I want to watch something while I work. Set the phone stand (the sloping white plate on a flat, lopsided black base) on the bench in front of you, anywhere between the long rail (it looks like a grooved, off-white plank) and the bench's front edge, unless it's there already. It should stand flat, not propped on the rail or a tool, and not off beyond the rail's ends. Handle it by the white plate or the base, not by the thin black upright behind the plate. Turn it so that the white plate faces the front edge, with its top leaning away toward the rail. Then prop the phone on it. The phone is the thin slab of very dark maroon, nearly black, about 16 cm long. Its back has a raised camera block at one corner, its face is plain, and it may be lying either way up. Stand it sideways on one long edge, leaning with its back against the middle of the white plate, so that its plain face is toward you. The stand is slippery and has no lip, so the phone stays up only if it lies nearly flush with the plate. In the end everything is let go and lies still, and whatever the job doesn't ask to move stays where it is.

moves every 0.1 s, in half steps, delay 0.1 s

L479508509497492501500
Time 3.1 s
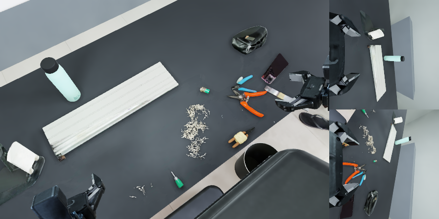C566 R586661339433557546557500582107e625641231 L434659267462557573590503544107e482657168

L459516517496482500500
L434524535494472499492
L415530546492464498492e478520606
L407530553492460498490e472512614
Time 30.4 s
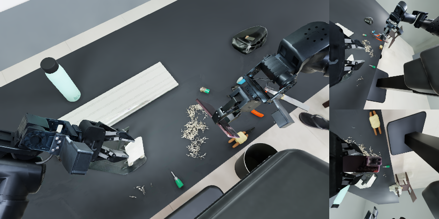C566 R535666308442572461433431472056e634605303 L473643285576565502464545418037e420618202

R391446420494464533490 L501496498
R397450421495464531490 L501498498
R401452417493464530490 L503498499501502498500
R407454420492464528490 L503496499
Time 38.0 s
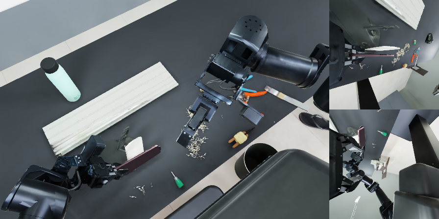C566 R506642287448545427482411458079e604623316 L463697279569570515552466422008e423626193

L495510504
L498506504
L497504505
L496506507
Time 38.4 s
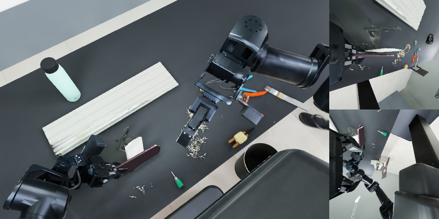C566 R506642287448545427482411458079e604623316 L462699280569570515552466422008e424627194

L495508506
L497504505
L497504505
L497506505
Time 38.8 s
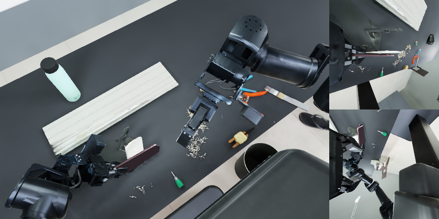C566 R506642287448545427482411458079e604623316 L461701281569570515552466422008e424628195

L495506504
L498504504
L499506502
L500506500
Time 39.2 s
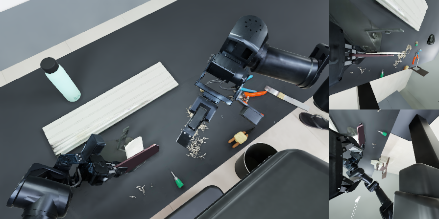C566 R506642287448545427482411458079e604623316 L461702281570570515552466422008e425628196

L501506498
L501506498
L501506498
L501506498
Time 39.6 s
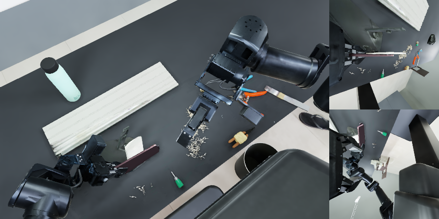C566 R506642287448545427482411458079e604623316 L461703281569570515552466422008e425629196

L501506498
L501506498
L500500500
hold
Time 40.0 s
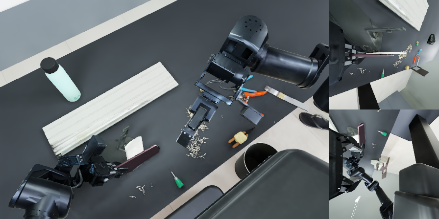C566 R506642287448545427482411458079e604623316 L461703281570570515552466421008e425629196

hold
hold
L500500500500500500519
L500500500500500500519
L500500500500500500515
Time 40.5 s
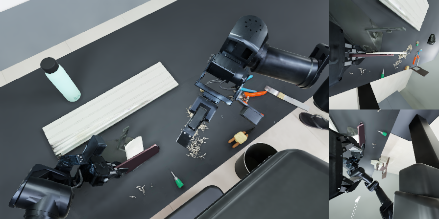C566 R506642287448545427482411458079e604623316 L461703281570570515552466422022e425629196

hold
hold
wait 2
L486486497500500500505
L471472494500500500505
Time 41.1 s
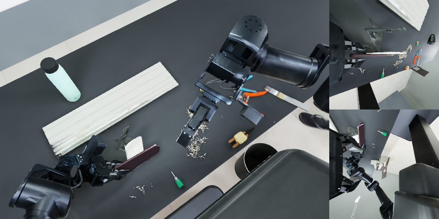C566 R506642287448545427482411458079e604623316 L460702280570570515551465421028e424627194

L453450491502500501516
L444434491502500501513
L445422494502498501533
L453418496502500501527
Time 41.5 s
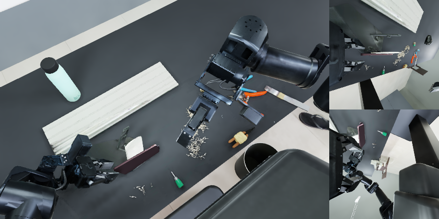C566 R506642287448545427482411458079e604623316 L451691278570570515552466422050e421622192

L464432495502500501520
L472446497500500500507
L486472497
L494488503
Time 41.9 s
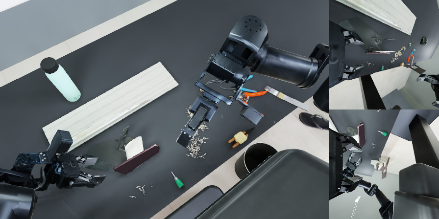C566 R506642287448545427482411458079e604623316 L446680277570570515551466421069e418617189

L498498499
hold
hold
hold
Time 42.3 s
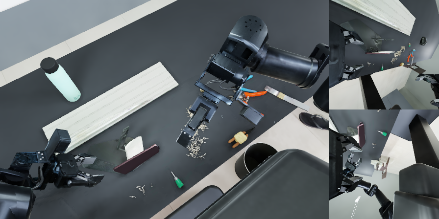C566 R506642287448545427482411458079e604623316 L446680277570570515551466421069e418617189

hold
hold
hold
hold
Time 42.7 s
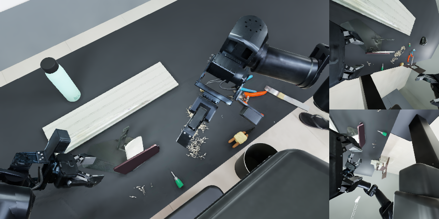C566 R506642287448545427482411458079e604623316 L446680277570570515551466421069e418617189

hold
hold
hold
hold
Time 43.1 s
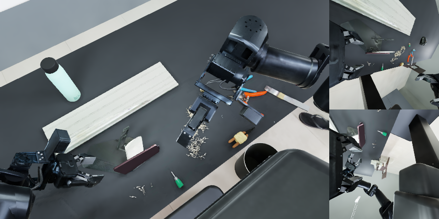C566 R506642287448545427482411458079e604623316 L446680277570570515551466421069e418617189

done
